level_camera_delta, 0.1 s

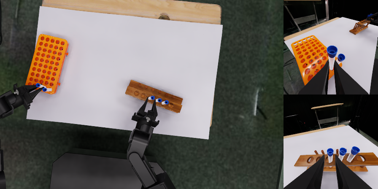R 34 1403 24, 27 34 90, 94 11 -32, 28. L -412 1413 81, 76 43 49, 55 -2 -83, 11. Camera 1507, 0 100 4, 100 0 0

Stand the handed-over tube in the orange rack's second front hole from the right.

R501503506499499498500 L505509499499501499494
